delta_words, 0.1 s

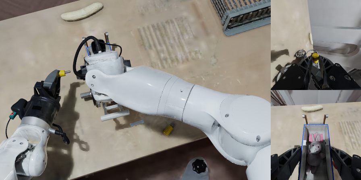R -93 898 415, -13 86 49, 97 1 24, 70. L -214 861 374, 19 24 95, -4 -97 25, 17. Camera 1003, 0 93 36, 100 0 0

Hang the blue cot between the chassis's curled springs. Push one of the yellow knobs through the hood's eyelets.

R left 2 down 2 away 4 tipaway 0 close 15 L right 0 close 15
